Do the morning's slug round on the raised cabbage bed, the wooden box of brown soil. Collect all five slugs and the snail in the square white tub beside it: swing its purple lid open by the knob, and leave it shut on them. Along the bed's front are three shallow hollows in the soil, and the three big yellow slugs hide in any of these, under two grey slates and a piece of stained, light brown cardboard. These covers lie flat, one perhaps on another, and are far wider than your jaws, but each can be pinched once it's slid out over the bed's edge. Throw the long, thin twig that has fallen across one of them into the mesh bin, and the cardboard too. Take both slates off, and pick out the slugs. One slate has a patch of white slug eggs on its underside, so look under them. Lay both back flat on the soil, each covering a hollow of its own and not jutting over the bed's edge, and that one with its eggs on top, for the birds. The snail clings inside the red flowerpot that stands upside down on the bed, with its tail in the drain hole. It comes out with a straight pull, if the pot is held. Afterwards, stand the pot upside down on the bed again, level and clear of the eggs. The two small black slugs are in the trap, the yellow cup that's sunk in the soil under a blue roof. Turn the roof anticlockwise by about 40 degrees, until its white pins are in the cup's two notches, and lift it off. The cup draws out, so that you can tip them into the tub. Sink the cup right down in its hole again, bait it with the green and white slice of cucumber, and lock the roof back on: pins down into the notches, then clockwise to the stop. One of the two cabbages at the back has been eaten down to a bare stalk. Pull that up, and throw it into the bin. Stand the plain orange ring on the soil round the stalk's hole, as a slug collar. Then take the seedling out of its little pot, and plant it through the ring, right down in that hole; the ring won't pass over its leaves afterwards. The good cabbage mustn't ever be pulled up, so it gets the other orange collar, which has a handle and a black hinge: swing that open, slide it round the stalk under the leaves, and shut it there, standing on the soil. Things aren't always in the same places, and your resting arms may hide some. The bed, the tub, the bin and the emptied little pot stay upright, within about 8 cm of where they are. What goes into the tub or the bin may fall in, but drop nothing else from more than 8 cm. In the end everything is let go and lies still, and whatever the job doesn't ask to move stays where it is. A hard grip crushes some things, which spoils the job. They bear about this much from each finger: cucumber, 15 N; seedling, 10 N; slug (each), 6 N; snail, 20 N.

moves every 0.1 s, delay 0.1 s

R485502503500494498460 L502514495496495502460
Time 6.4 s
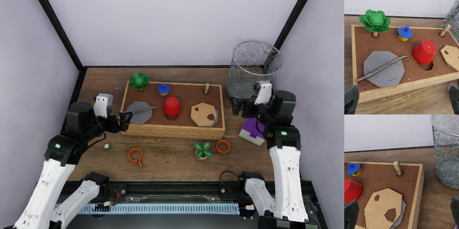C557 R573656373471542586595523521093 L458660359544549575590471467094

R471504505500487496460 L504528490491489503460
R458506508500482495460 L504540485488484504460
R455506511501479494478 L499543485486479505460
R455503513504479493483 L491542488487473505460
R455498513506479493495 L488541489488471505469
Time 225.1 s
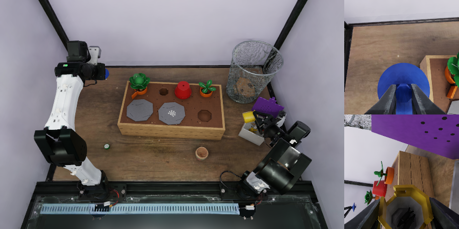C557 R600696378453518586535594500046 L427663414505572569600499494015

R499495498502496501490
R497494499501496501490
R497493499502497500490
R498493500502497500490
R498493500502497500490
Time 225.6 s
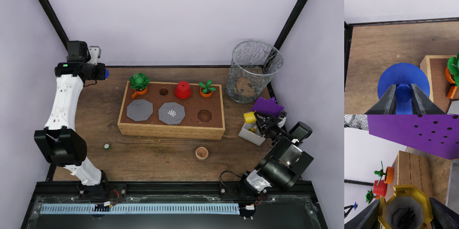C557 R601696377452517586534594500046 L427663414505572569600499494015

R498494500
R499495500
R499498499
hold
hold
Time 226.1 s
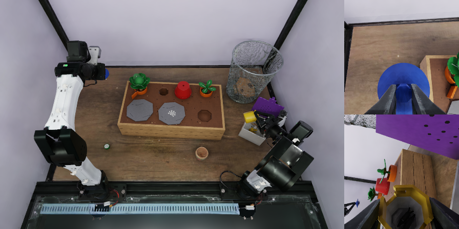C557 R601695377449516585534594503046 L427663414505572569600499494015

hold
hold
R501499500496502506490
R500498500492503513490
R500498501489504519490
R500498501487505523490
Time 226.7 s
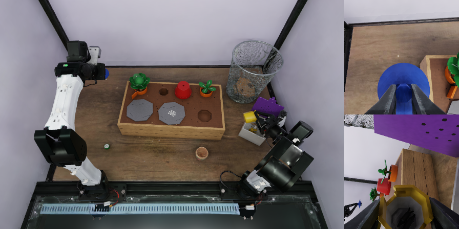C557 R601694377449516585530596500046 L427663414505572569600499494015

R501498501486505524490
R501498501485505524490
R501498501485505525490
R501498501485505525490
R500499501484505526490
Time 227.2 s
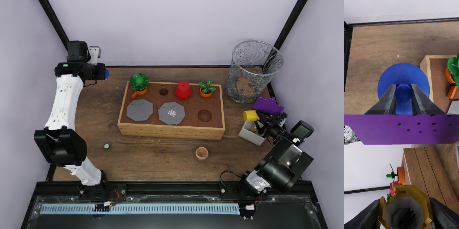C557 R601694377449516585504599484046 L427663414505572569600499494015

R500499501484505526490
R500499501484505526490
R501499500484505526490
R501499500484505526490
R501498501484505527490
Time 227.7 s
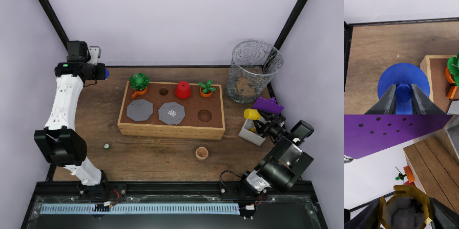C557 R601694377449516585477592469046 L427663414505572569600499494015

R500498501484505527490
R500498501484506527490
R500498501485505526490
R501498501485505526490
R501499501489504519490
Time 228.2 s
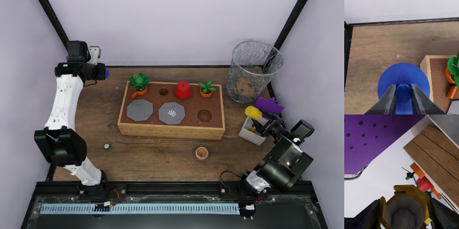C557 R601693377449516584450575456046 L427663414505572569600499494015

R501499501492503513490
R501499501496502507490
R500499501497501504490
R500499501498501503490
R500499501498501503490
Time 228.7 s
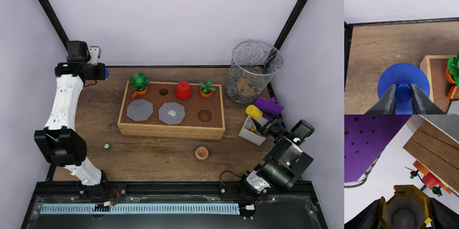C557 R601693378449516584441565452046 L427663414505572569600499494015

hold
hold
hold
hold
hold
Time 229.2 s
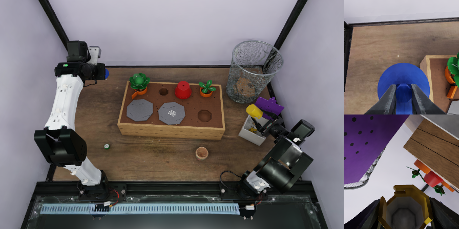C557 R601693378449516585439562451046 L427663414505572569600499494015

hold
R488498503502500491490
R474495505503499483490
R462493507504498477490
R457496507503498475490
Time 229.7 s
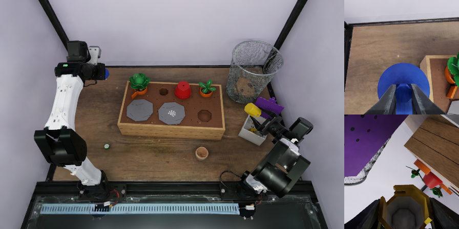C557 R597689379449517584445569453046 L427663414505572569600499494015

R460504507501500475490
R463510508498502475490
R465512508498502475490
R467511509498503474490
R470508510499504472490
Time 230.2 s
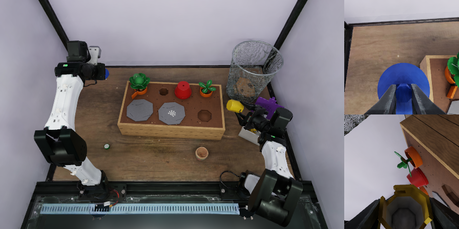C557 R578684381449526582472585456046 L427663414505572569600499494015

R471502512501504471490
R472497514503504469490
R474496514504505469490
R474496514504505468490
R475498515504505468490
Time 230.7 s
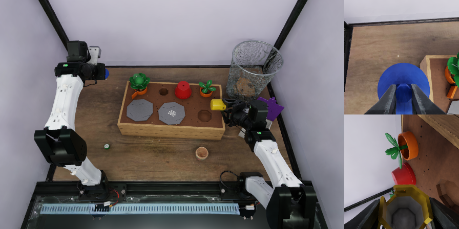C557 R560682383455538581502591458046 L427663414505572569600499494015

R476499516503505468490
R476498516504505467490
R476496515504505467490
R475495514505504467490
R475495514505504467490
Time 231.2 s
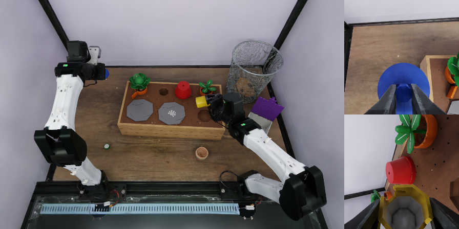C557 R543679387466547581532587463046 L427663414505572569600499494015

R475496513505503467490
R474497514504502466490
R473497514503500466490
R474501519503498466490
R476505522502497467490
